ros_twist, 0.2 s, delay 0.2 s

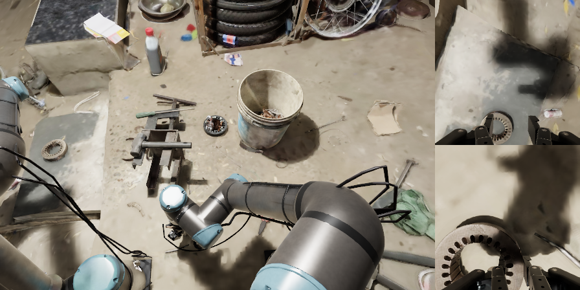R 169 67 26, 1 0 -100, -77 64 -1, 26. L 507 723 181, -1 0 -100, -43 90 0, 51. Camera -120 -47 1004, 56 -2 -83, -7 -100 -2

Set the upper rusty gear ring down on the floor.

right_twist: {linear: {x: 0.005, y: -0.001, z: 0.066}, angular: {x: 0.00, y: 0.00, z: 0.00}}
right_gripper: {position: 0.047}
left_twist: {linear: {x: 0.000, y: 0.000, z: 0.000}, angular: {x: 0.00, y: 0.00, z: 0.00}}
left_gripper: {position: 0.051}
